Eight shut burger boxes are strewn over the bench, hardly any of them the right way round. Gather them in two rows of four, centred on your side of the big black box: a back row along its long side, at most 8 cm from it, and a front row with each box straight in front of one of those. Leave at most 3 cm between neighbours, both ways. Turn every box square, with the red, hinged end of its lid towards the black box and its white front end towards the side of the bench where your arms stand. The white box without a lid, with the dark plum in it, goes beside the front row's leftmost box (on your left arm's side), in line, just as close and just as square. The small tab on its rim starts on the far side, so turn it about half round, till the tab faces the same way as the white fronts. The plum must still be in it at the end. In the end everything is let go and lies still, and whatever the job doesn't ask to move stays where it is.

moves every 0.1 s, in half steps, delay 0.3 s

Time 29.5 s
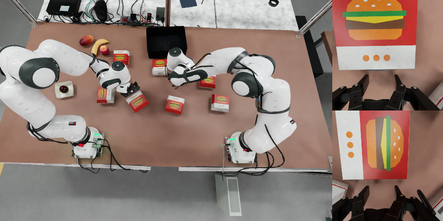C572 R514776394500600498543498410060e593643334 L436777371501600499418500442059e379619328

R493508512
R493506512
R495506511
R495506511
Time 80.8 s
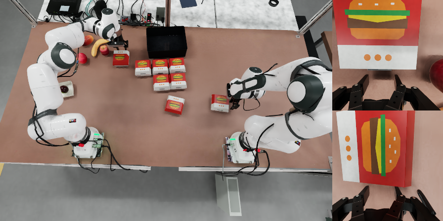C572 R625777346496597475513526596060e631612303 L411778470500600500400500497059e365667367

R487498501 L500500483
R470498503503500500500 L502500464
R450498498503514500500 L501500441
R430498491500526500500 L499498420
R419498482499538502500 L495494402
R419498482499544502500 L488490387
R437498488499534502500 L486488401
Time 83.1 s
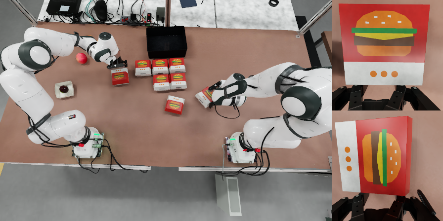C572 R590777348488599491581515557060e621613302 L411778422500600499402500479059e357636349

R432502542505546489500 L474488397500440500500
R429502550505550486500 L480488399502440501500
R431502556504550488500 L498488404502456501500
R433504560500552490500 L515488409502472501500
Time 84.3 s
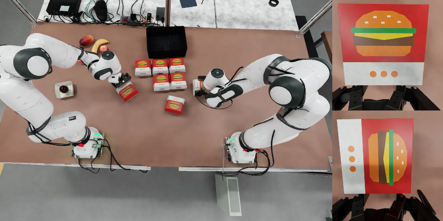C572 R570778364498600501600502496060e616618314 L420779388500600499422499437059e368623335

R474498548497532498500 L524490441503494500500
R486498557497520498500 L520490443504494501500
R498498563497510498500 L518488449504494501500
R508498580497504498500 L509490454504488501500
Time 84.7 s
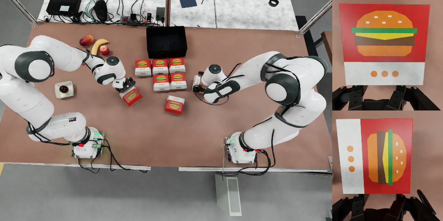C572 R568778371499600502598502478060e615620318 L428779379500600498423499437059e371621333

R514498592 L502490457503484500500
R512498581 L492490467503484500500
R514498585 L482490464503470500500
R515498588 L475490459504456498500
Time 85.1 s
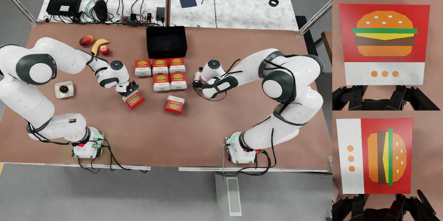C572 R568778380499600502596501471060e614622321 L433778372500600498424499435059e374620331

R513498584496496499500 L474490451504446498500
R509496579496496499500 L473488448504442501500
R509496559494490501500 L473488448504440501500
R508496543494482501500 L476488452506440502500
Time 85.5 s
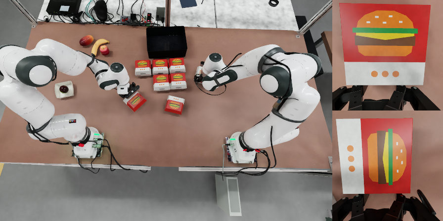C572 R572778392500600502595501470060e615625326 L433779368500600498433498426059e376619329

R514494528494468501500 L479488455507440500500
R520492520494458501500 L480488456507440500500
R523490517496450502500 L485488457507438500500
R524488518497446500500 L485488459506438499500
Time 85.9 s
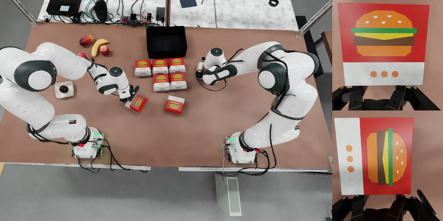C572 R576779400501600502597500474060e617627330 L432779361500600497456497410059e378617325

R523488519497444500500 L490488460506438499500
R523490519497444500500 L492488464507440500500
R522490521496444499500 L496488465507440500500
R521490525496444499500 L499488467507438500500
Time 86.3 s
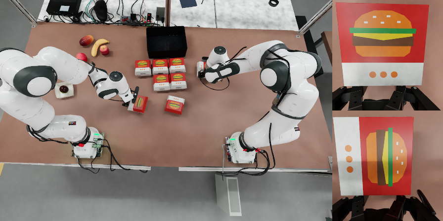C572 R581779402500600502600500496060e620628331 L433779354499600497483497401059e380616321

R519490529496444499500 L503488470508438499500
R516492532497444500500 L506490472508438499500
R514492535497444500500 L508490476507438498500
R513492537497444500500 L509490477507440498500
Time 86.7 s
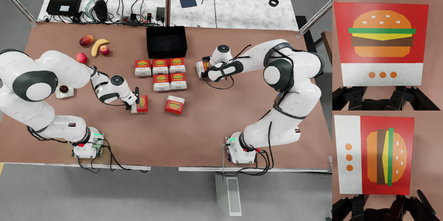C572 R586779405500600501597500523060e623628332 L435779347499600497512497401059e382615317

R510492540497444500500 L511490481507440498500
R508492543497444500500 L515490483507438498500
R505492544496442499500 L518490486507438498500
R502492544496442499500 L522490491507438498500
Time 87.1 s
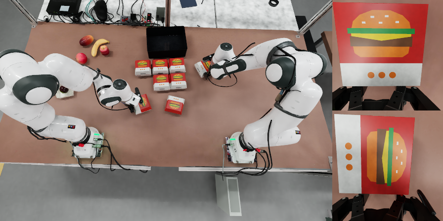C572 R591779409500600502588499547060e626629334 L439778342499600497539498408059e385615316

R498492546496444499500 L528490496506440499500
R497492548497444500500 L532490501504440498500
R493492550497444500500 L535490503504440498500
R492490548496444502500 L535494506503440500500
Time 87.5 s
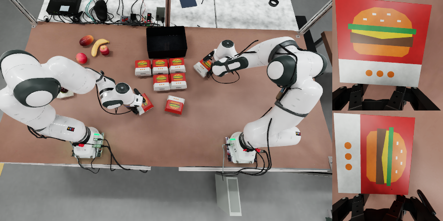C572 R594779414500600501572499569060e629631336 L443778337499600498564499423059e387615314

R489490549496444502500 L537496507501440498500
R486490549496444502500 L538500508501440498500
R483490550497444500500 L539502511498440499500
R482492549497444500500 L538504513498440499500
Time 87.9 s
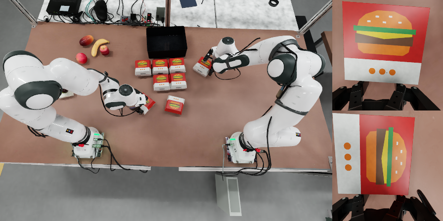C572 R595779420500600502552499585060e632634339 L449777336499600500583501444059e389615313

R481492536497458500500 L525506513498456499500
R480490535494462501500 L524506515498458499500
R479490532494464501500 L520506517500460500500
R479488532496464499500 L519504519500462500500
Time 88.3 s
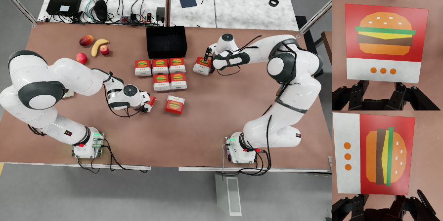C572 R595779426500600502529498596060e633637342 L455777336500600500595500469059e391616314

R481488526497472500500 L513502517500472500500
R482488521496474502500 L511502515500474500500
R480488520496474502500 L510502517500472500500
R480486520496472502500 L511502518500470500500
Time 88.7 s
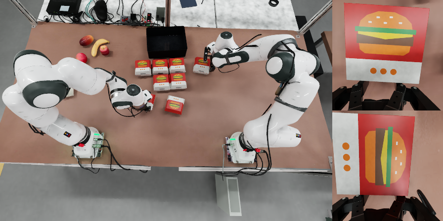C572 R594779430501600501513499599060e634640344 L459777337500600500599500486059e393617315

R479486522497470500500 L513502519500470500500
R480488520497476500500 L510504517498474499500
R482488514496482502500 L504504515498482499500
R483488510494488501500 L501504513498488499500
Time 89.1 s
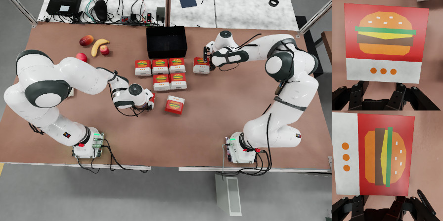C572 R594779432500600502503498600060e634641345 L462777338500600500600500497059e395618316

R485488507494490501500 L496502512500490500500
R485486507496492502500 L496502509500492500500
R486486505496492502500 L496502509500492500500
R486486505497494500500 L496502509500492500500
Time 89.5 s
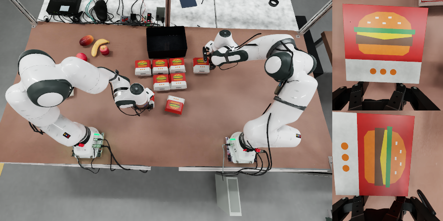C572 R593779433500600502497498600060e635643346 L463777338500600500600500503059e395618317

R486486505497494500500 L495502511500494500500
R486486505497494500500 L495502511500494500500
R486486505497494500500 L495502511500494500500
R486486505496494502500 L495502511500494500500
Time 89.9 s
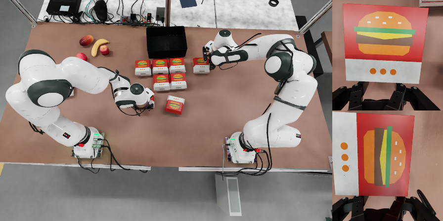C572 R593779434500600501496499600060e635643346 L463777338500600500600500504059e396618317

R486486505496494502500 L495502511500494500500
R488486503497494500500 L495502511498494499500
R490490503 L495502511498494499500
R492490501 L496500509
R492490501 L498500506
